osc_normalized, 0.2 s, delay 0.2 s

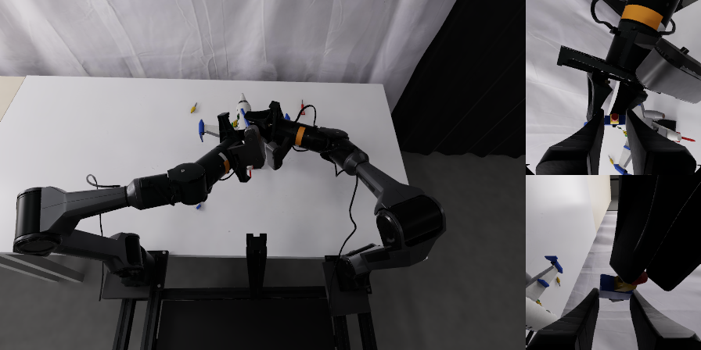R 306 -4 318, 40 91 -13, 6 12 99, 34. L 243 -6 341, 80 -47 -37, -54 -29 -79, 23. Camera -191 -29 918, 49 -1 -87, 2 -100 2

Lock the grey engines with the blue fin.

[0.000, 0.000, 0.000, 0.000, 0.000, 0.000, 1.00, 0.000, 0.000, 0.000, 0.000, 0.000, 0.000, 0.55]
